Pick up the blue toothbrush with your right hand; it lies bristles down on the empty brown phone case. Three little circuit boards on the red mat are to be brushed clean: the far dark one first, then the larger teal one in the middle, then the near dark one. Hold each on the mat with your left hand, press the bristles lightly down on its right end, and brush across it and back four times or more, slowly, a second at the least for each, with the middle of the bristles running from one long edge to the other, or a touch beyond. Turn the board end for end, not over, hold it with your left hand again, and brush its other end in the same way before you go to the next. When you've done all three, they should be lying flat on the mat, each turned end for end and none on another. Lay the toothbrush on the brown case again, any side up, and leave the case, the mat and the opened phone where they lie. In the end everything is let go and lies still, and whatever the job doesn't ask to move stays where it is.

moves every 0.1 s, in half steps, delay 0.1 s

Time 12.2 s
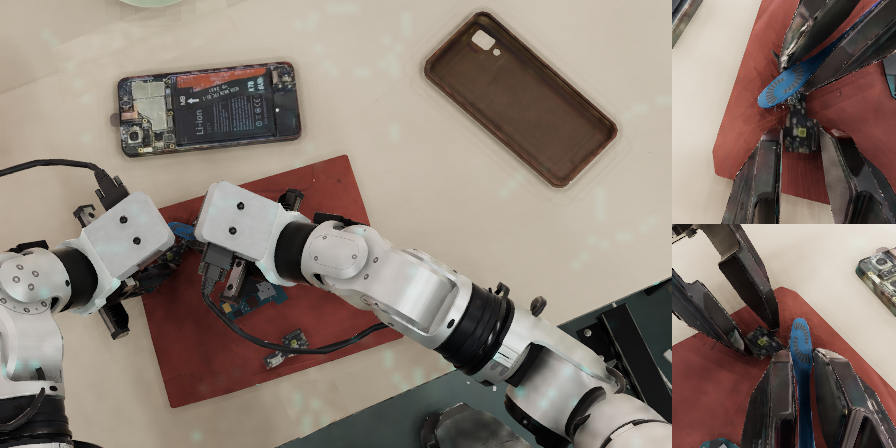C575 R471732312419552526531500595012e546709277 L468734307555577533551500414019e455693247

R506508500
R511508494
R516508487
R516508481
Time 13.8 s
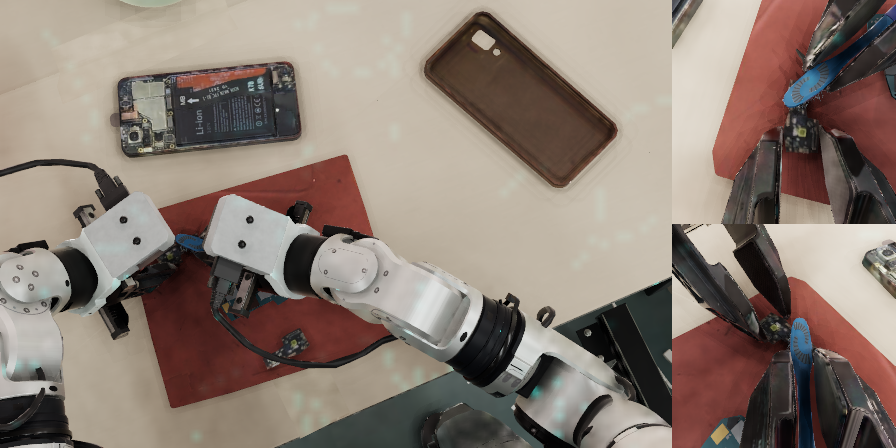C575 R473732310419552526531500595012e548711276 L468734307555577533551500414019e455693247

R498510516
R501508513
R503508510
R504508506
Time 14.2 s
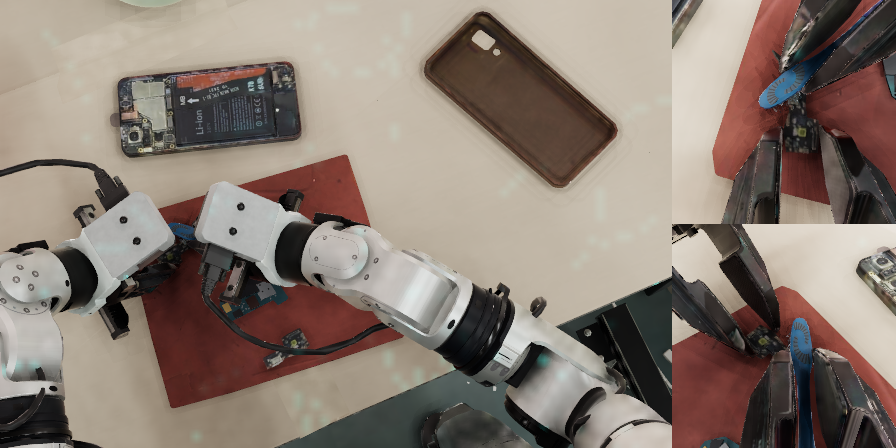C575 R472732312419552526531500595012e546710277 L468734307555577533551500414019e455693247

R506508500
R511508494
R514508486
R516508481
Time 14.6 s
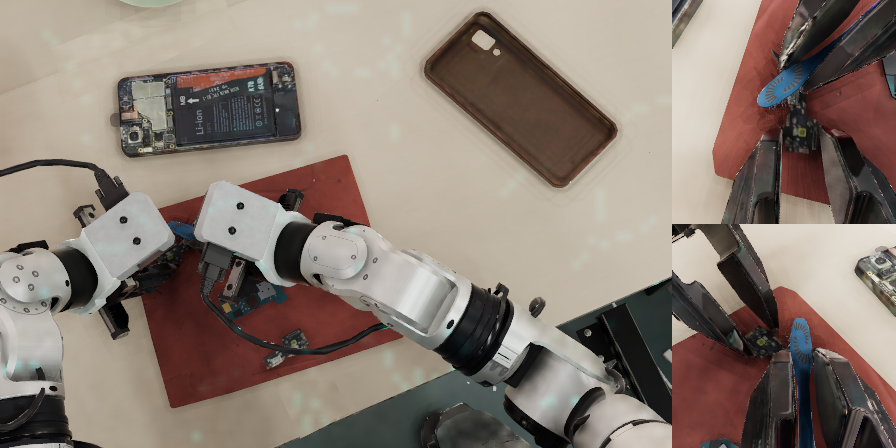C575 R472732312419552527532501595012e546710276 L468734307555577533551500414019e455693247

R516508481
R515506478
R513506484
R513508490
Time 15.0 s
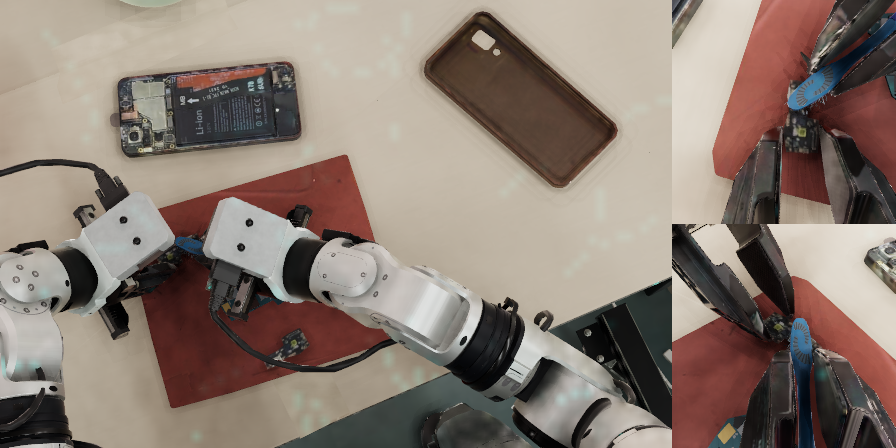C575 R474732308419553527532501595012e548712274 L468734307555577533551500414019e455693247

R513508495
R512508498
R508510501
R501510509
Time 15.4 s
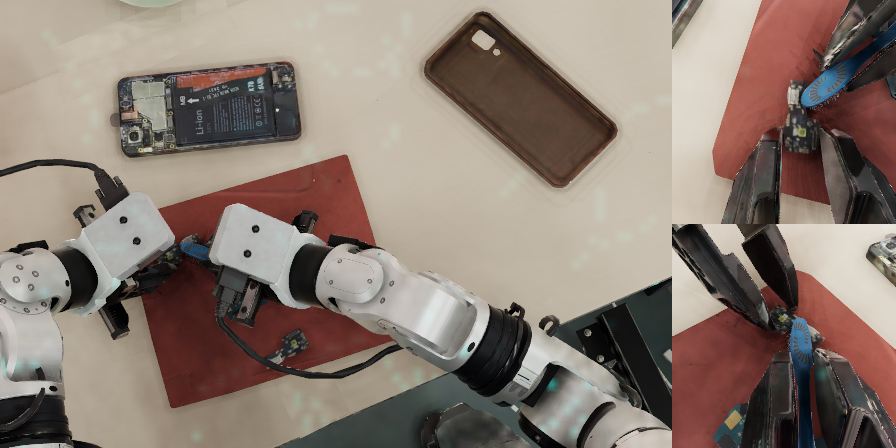C575 R475732308419553527532501595012e549712274 L468734307555577533551500414019e455693247

R498508516
R496510520
R496510520
R495510522
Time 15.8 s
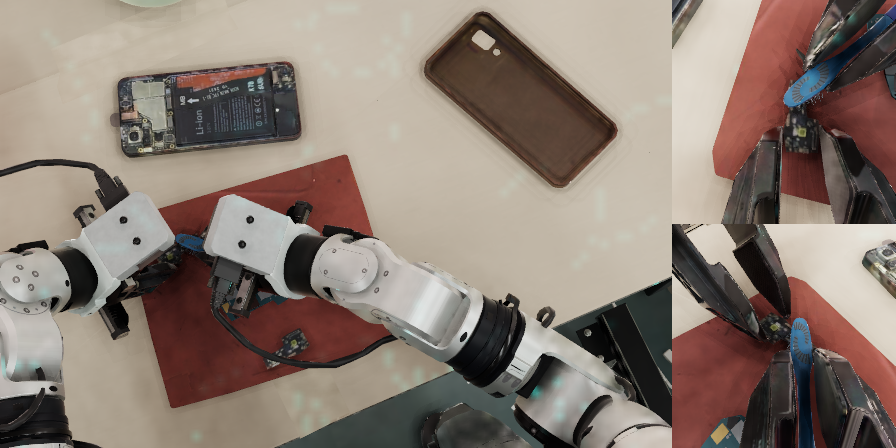C575 R473732311419552526531500595012e547710276 L468734307555577533551500414019e455693247

R497510518
R501508513
R503508510
R505508504
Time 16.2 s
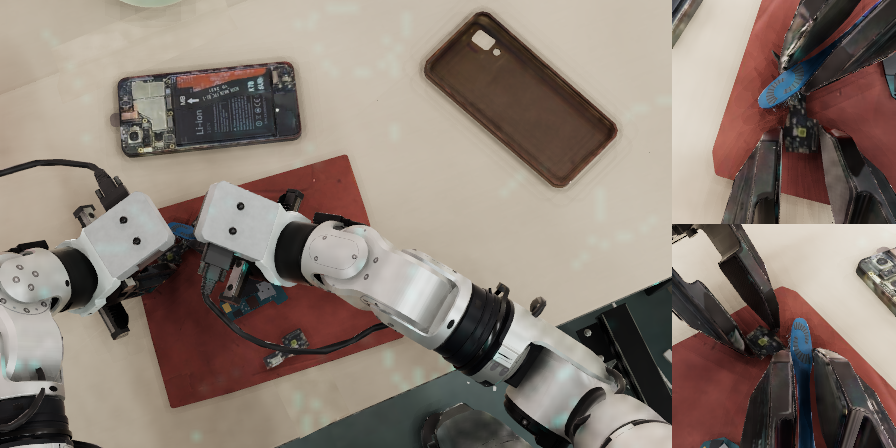C575 R472732312419552526531500595012e546710277 L468734307555577533551500414019e455693247

R506508500
R511508494
R514508486
R516508481
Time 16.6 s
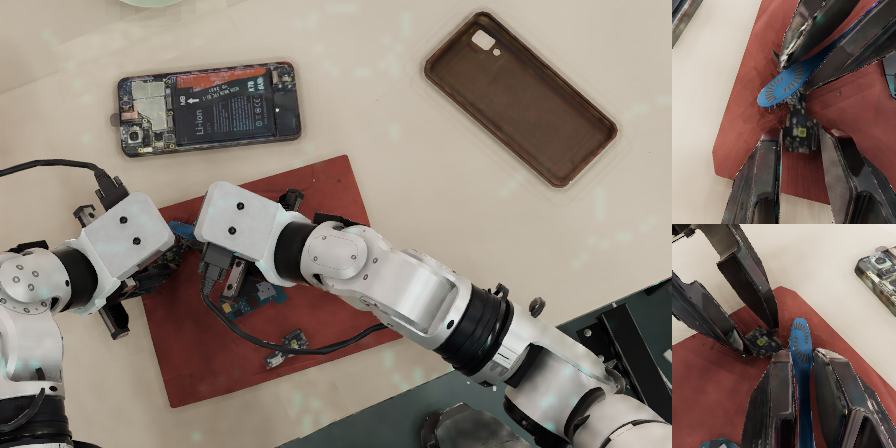C575 R472732311419552527532501595012e547710276 L468734307555577533551500414019e455693247

R516508481
R515506478
R513506484
R513506490
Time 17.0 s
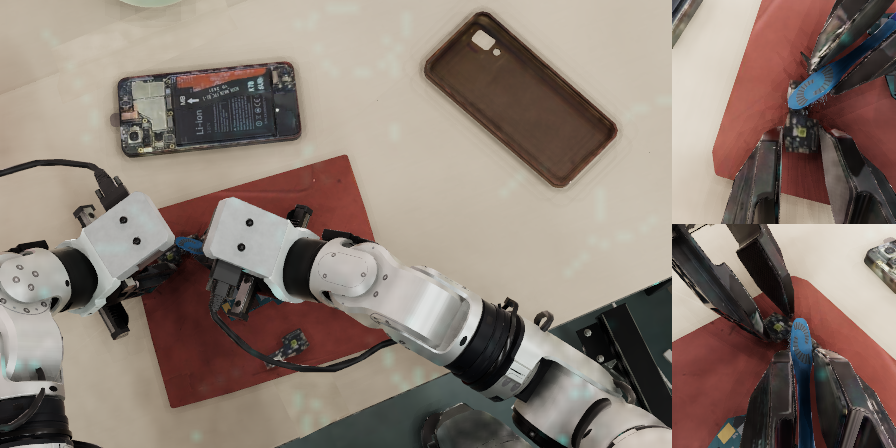C575 R474732308419553527532501595012e548711274 L468734307555577533551500414019e455693247

R513508495
R510508497
R507510503
R501510509
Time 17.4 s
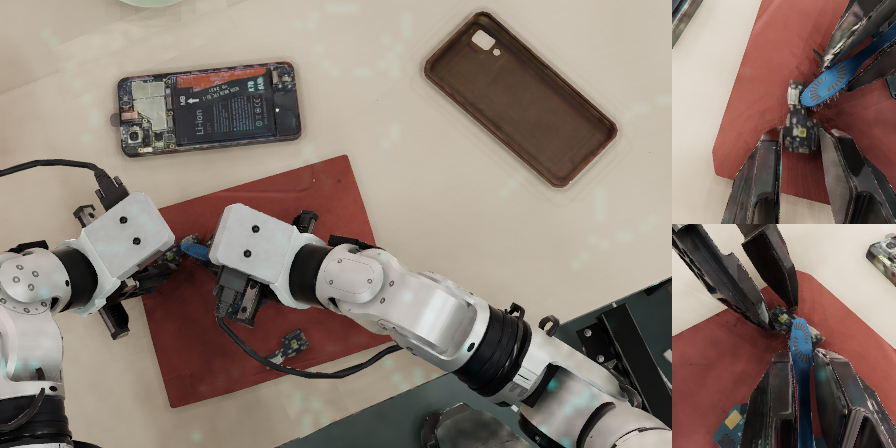C575 R475732308419552527532501595012e549712274 L468734307555577533551500414019e455693247

R498508516
R497508518
R497510518
R498510516
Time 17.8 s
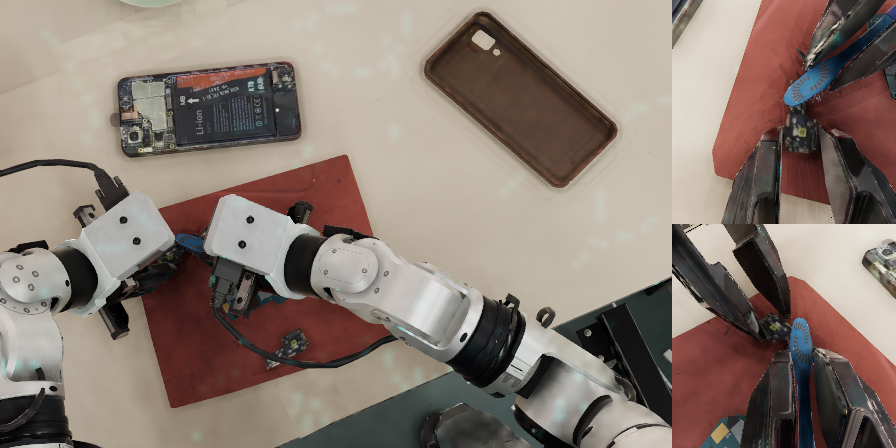C575 R473732310419552526531500595012e548711276 L468734307555577533551500414019e455693247

R498508516
R500508515
R502508512
R503506508
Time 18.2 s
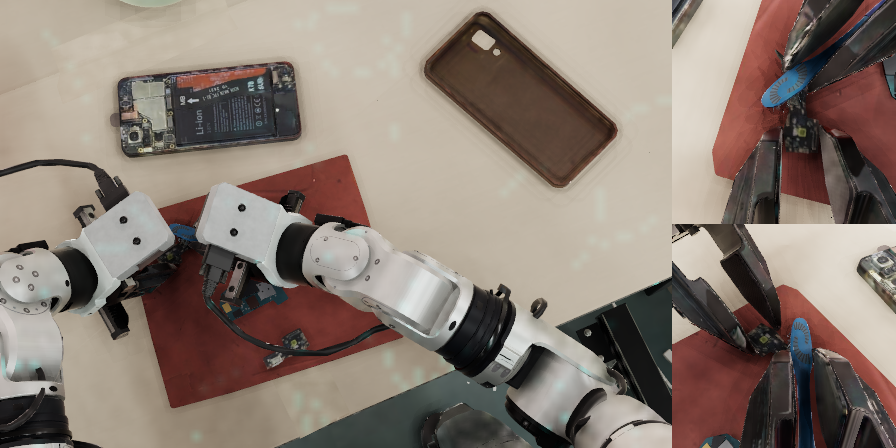C575 R472732312419552526531500595012e546710277 L468734307555577533551500414019e455693247

R504504506
R505506504
R505506504
R505504504
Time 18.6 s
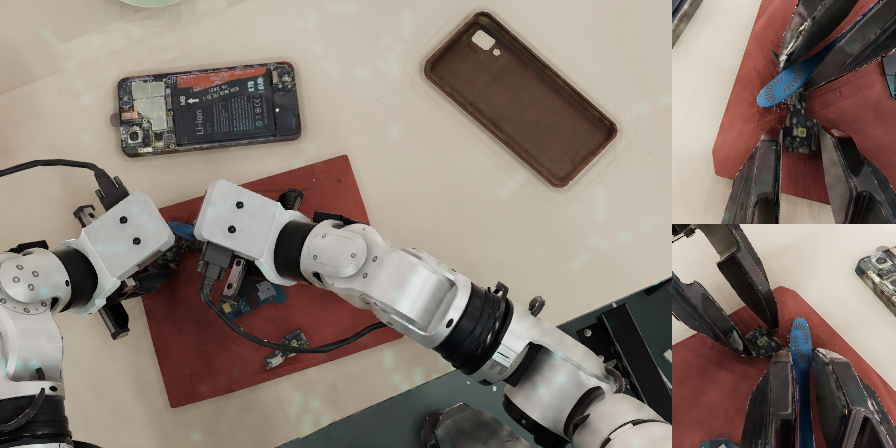C575 R472732312419553526531501595012e546709277 L468734307555577533551500414019e455693247

R505506504
R505504504
R505504504
R504504502
R502504501
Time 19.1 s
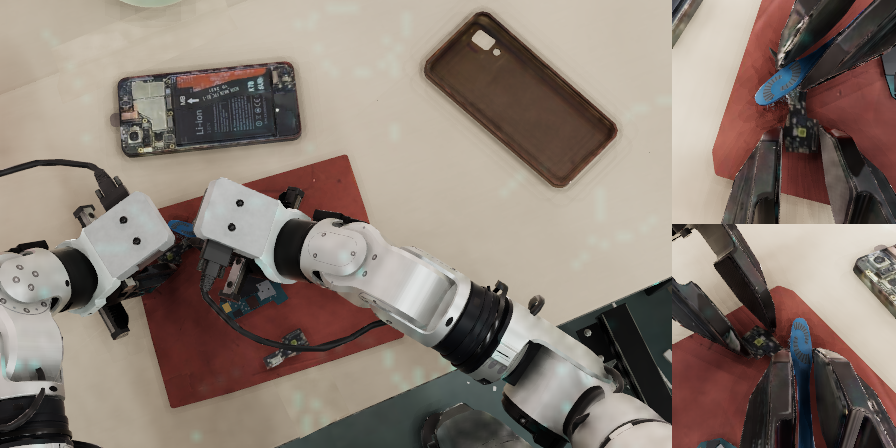C575 R472732313420553526532501595012e546709277 L468734307555577533551500414019e455693247

R502504501
R502504501
R502504501
R507492499 L500502500
R512482496
R529470497
R539458499
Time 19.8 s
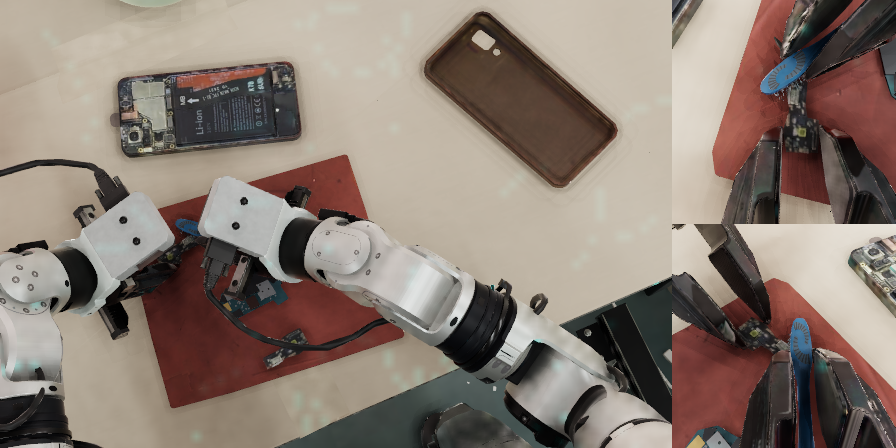C575 R477731313423557528534500594012e548709278 L468734307556576533551500414019e455693247

R534468501500496506490 L500492500
R525486502500496506490 L501482498
R509494499500496506490 L501476503500502500490
R496488498501496507490 L497472512504504500490
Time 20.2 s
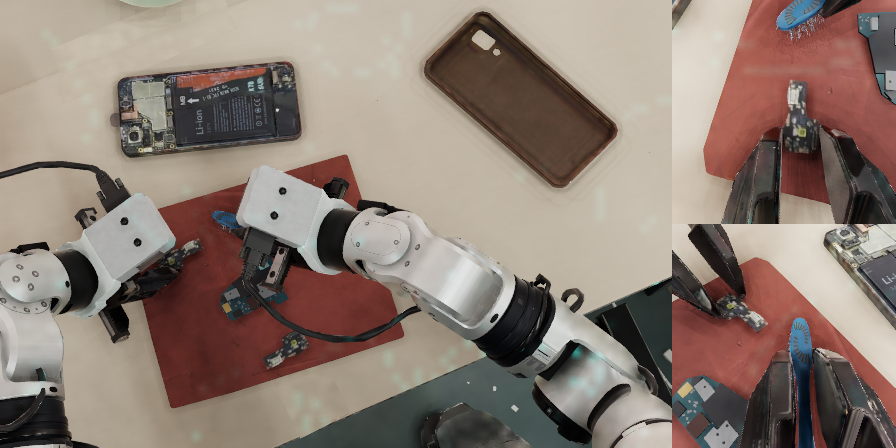C575 R482731314423558527534500594012e552710278 L469733305556577529550496414019e455693248

R491482496503496508490 L497476518508504501490
R491484496501498507490 L500480522508506501490
R491484496501498507490 L502486520508506501490
R491486496501498507490 L498490521507504503490
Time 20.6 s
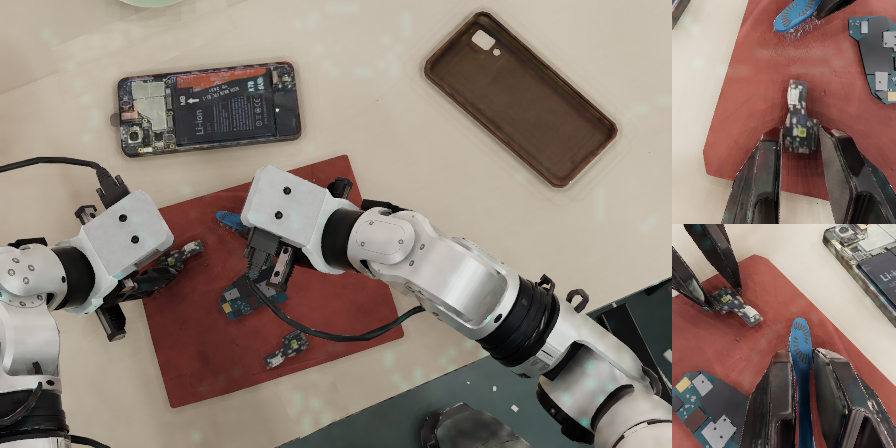C575 R482730314422557527533501594012e553710278 L469732306558577527547495412019e455692249

R493488497501498507490 L495496517509502504490
R494492498 L497502518509502504490
R496496498 L497502518509502504490
L496502516507500503490
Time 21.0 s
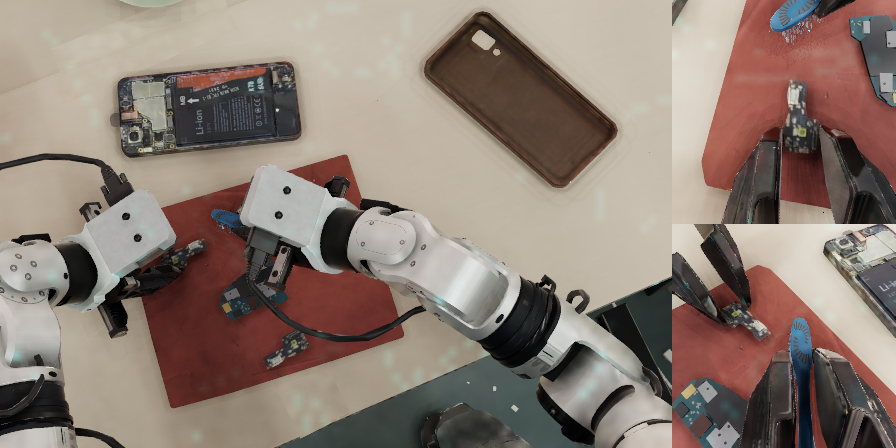C575 R481729314421555527533501594012e553710278 L469734306560576526545495411019e456692250

L496500516507498505490
L496500516507496505490
L496496516507496505514
L496494516507496505514
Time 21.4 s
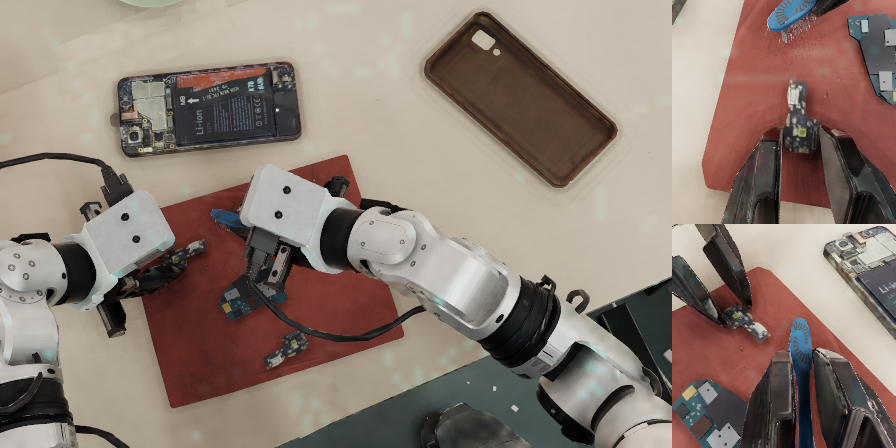C575 R481729314421554527533501594012e553710278 L470734306560576526544495410025e456692250

L496478516507496505510
L494462515507496505500
L497462512505482504500
L497466512507466503500e474490468
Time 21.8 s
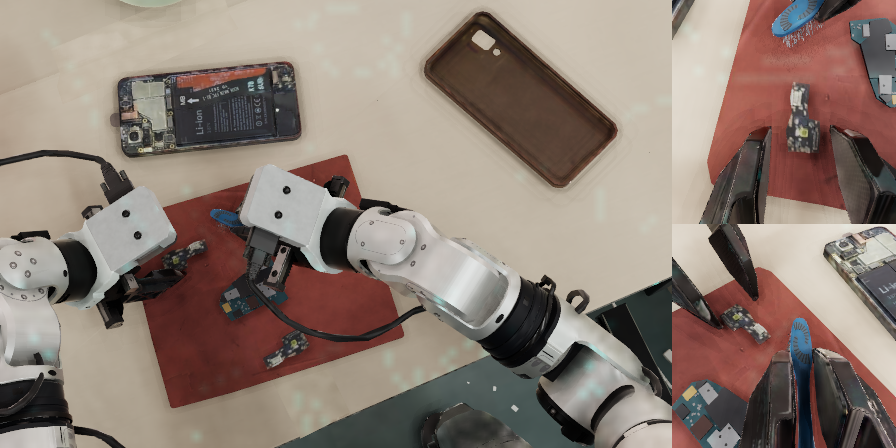C575 R481729314421554527533501594012e553710278 L469732306557578527548495412031e455692248

L505472515508440501500e476502453
L509478515508424501500
L514480514506414500525
L501470520509408504525
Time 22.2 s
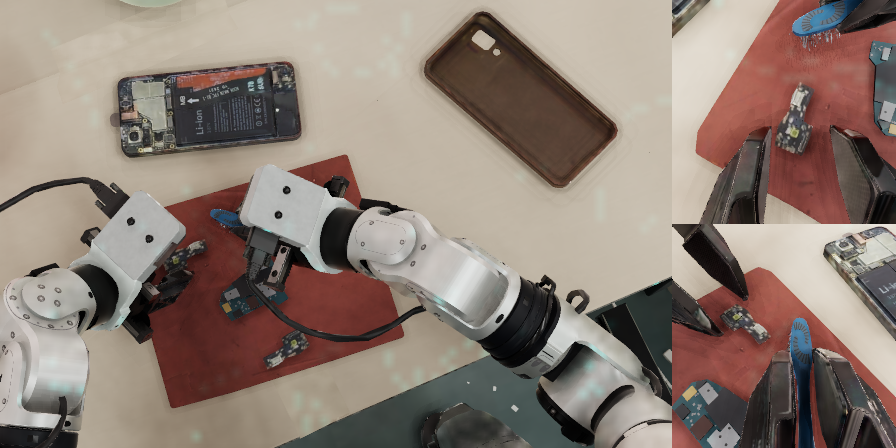C575 R481729314421554527533501594012e553710278 L471732306540578547579496439043e455696243

L497472518509408506513
L485474515506406507500
L471478512503404508500
L467484506501404507500
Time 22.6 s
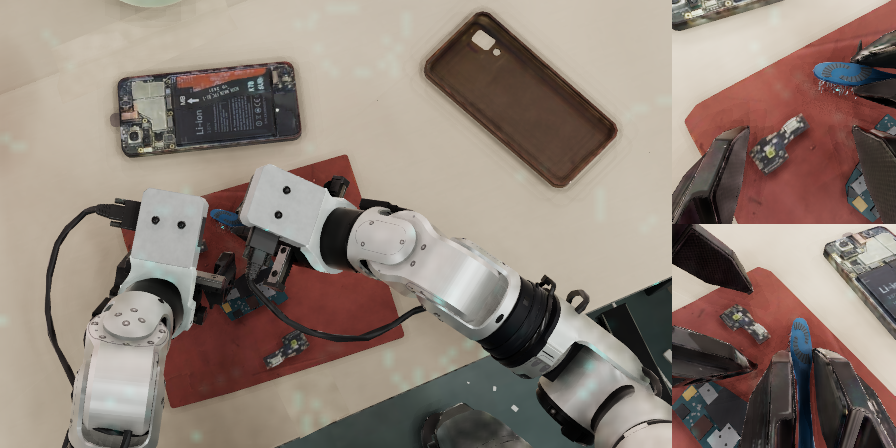C575 R481729314421555527533501594012e553710278 L472730310502578563600499497055e469707246

L482492501501416503500
L492496503502424501500
L476502501501440507500e539510505
L477504504501456507500e508504497
